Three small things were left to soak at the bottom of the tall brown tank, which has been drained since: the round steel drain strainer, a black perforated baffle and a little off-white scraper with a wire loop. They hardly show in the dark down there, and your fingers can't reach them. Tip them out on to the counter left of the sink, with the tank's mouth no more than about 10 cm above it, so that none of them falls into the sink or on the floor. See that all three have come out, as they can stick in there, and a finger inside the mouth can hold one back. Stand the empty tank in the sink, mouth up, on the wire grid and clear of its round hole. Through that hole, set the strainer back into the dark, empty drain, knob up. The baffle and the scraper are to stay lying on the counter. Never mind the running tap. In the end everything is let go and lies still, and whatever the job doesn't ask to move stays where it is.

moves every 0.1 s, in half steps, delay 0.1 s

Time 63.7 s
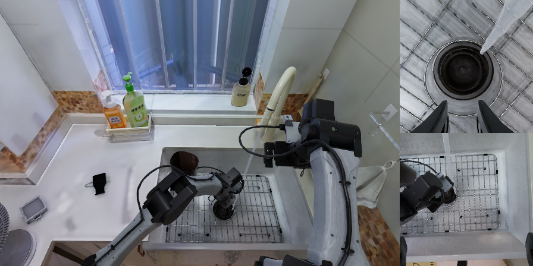C547 R564627337498591542600504496098 L533733354520596520564502423026

L494466496
L494466496
L496464498
L496464498
L496464498
L496464498
L496464498
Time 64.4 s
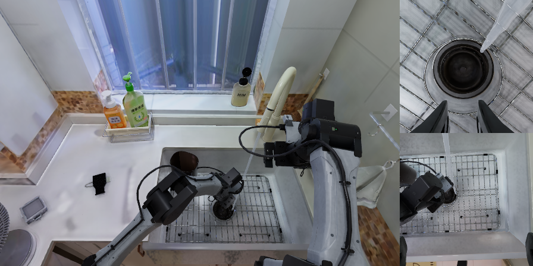C547 R564627337498591542600504496098 L532733353520596519564502423026

L500466500
L502474502
L500488500
L494500498
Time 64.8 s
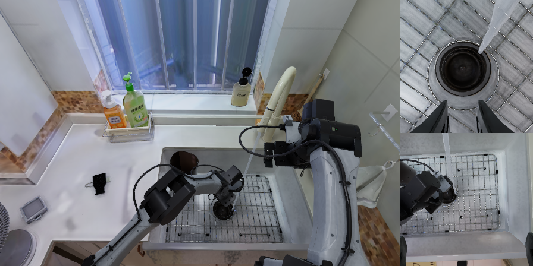C547 R564627337498591542600504496098 L533728354521596520564502423026

L494502496
L494502496
L496502496
L496500498
L496500498
L496500498
L496500498
L496500498
L496500498
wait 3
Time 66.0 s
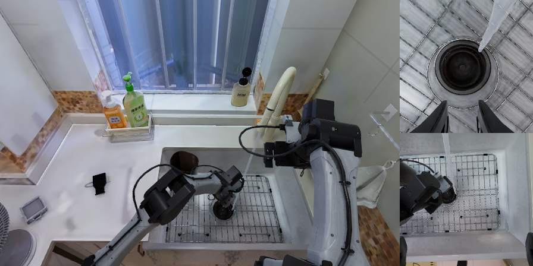C547 R564627337498591542600504496098 L532729353521596519564502423026

hold
hold
hold
hold
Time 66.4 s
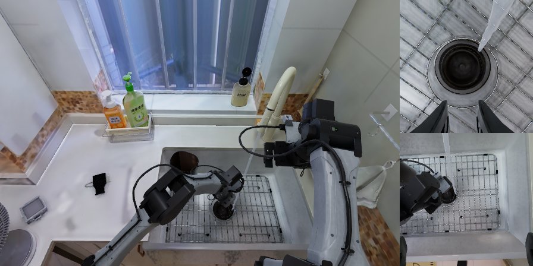C547 R564627337498591542600504496098 L532728353521596519564502423026

hold
hold
L487476491500494502530
L473450482498490502530
L460412475498482500514
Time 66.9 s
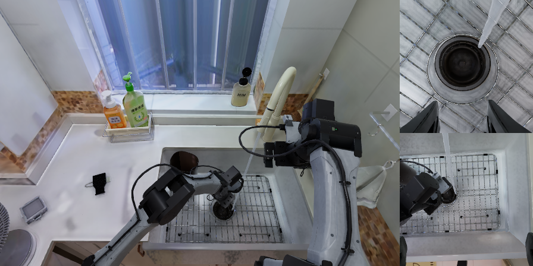C547 R564627337498591542600504496098 L530727351519596518565501424048

L456388473500478498500
L446380472498474498500
L440386470498470500500
L426402473496466502500
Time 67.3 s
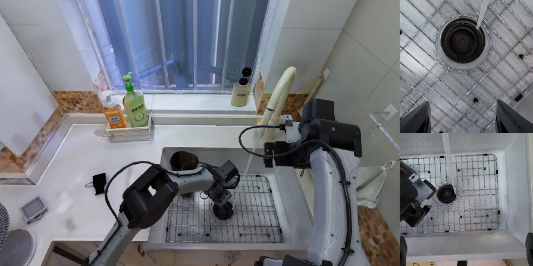C547 R564627337498591542600504496098 L522708345518597517571499430055

L414414478494464502500
L413436488496464502500
L414454502496464502500
L416466506496466504500
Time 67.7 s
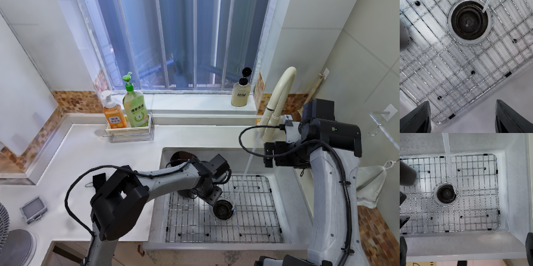C547 R564627337498591542600504496098 L508690339515598516582496443055

L438484508496474506500
L437488510496476504500
L427490511496474504500
L410486510494470506500
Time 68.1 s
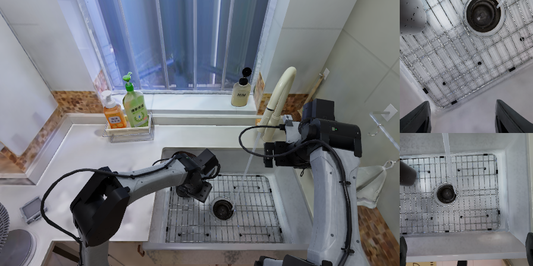C547 R564627337498591542600504496098 L500686338513598515588496453055

L437488510496476504500
L439490512496476504500
L428494509494474504500
L410492508492470505500
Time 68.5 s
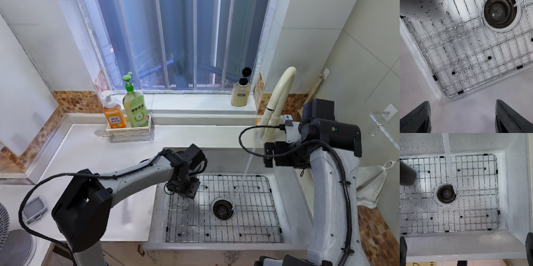C547 R564627337498591542600504496098 L487682338509599513594496466055

L434494508496478502500
L436494508496478502500
L428498507494478504500
L412498508492474505500
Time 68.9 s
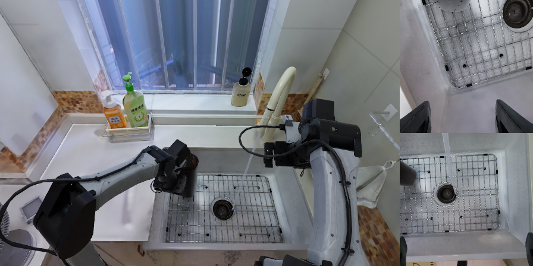C547 R564627337498591542600504496098 L477680339507599513597496476055

L434500508494480502500
L436502508494482502500
L428504507492482503500
L412504510492478505500
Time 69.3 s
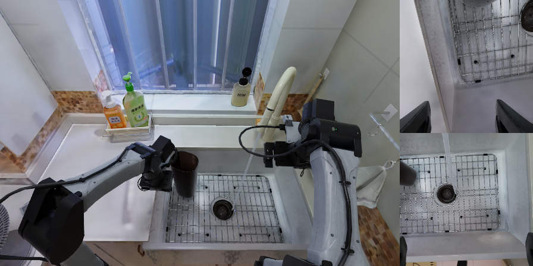C547 R564627337498591542600504496098 L464678340504599510600497491055

L436504508494486504500
L438508508494488502500
L428512507492488503500
L410512508492484503500
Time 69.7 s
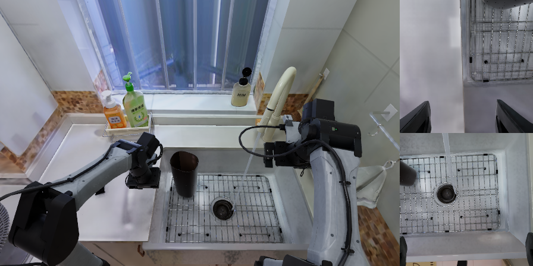C547 R564627337498591542600504496098 L454677341503600509600497500055

L434510506494492502500
L436512508494494502500
L430516509492492503500
L412520510492488503500
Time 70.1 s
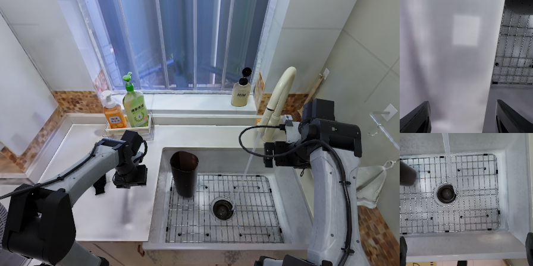C547 R564627337498591542600504496098 L441677343502600507599498511055

L436520508492494503500
L436524508490496503500
L430528509490494503500
L413534514488490503500
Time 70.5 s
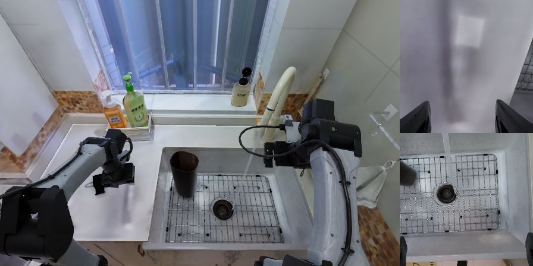C547 R564627337498591542600504496098 L429678344501600507598498519055

L437530512488494503500
L435528516490496503500
L427524525494494502500
L408524528494490502500
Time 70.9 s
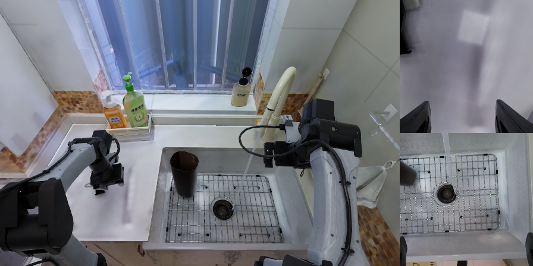C547 R564627337498591542600504496098 L420680344500600503597499524055

L431522523492494503500
L433530522492496503500
L425538525494494502500
L417542524492492503500
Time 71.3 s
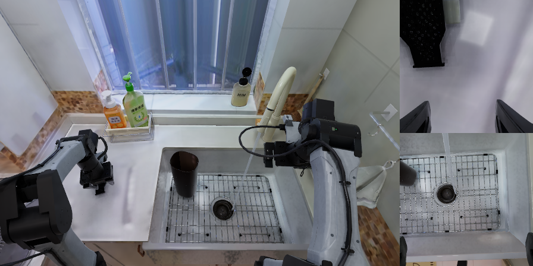C547 R564627337498591542600504496098 L408683345500600500595500532055

L439554520494496502500
L463560522
L479562513
L484560499492502501500
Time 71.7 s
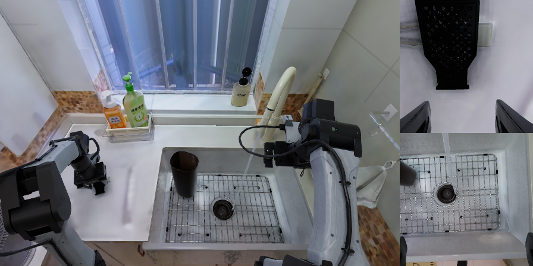C547 R564627337498591542600504496098 L402688349500600502594500535055

L487562491488502501500
L487558493490500501500
L487556493490502501500
L487548493490502501500
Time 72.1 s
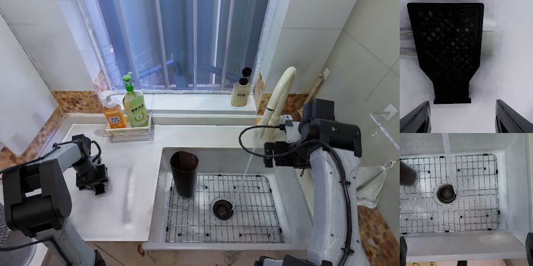C547 R564627337498591542600504496098 L402692349500600502594500534055

L487546493490502501500
L487548493490500501500
L489550493490500501500
L489552491490500501500
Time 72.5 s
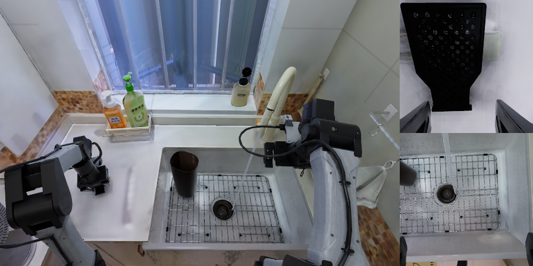C547 R564627337498591542600504496098 L402695349500600502594500534055

L489544491490500501500
L489538491490500501500
L487534493490500501500
L487534493492500501500
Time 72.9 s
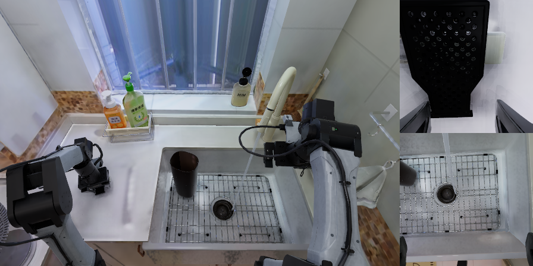C547 R564627337498591542600504496098 L402696349500600501594500534055

L487534493492500501500
L487534493492500501500
L489532493490500501500
L489532493490500501500
L489532493492500501500
L489532493492500501500
L489532493490500501500
L490532495492500501500
L490532495492500501500
L490532495492500501500
L490532495492500501500
L490532495492500501500
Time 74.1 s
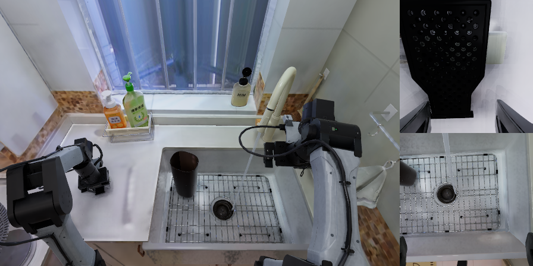C547 R564627337498591542600504496098 L402697349500600501594500534055

L489526493492502501500
L492514495
L494506498
L494506498
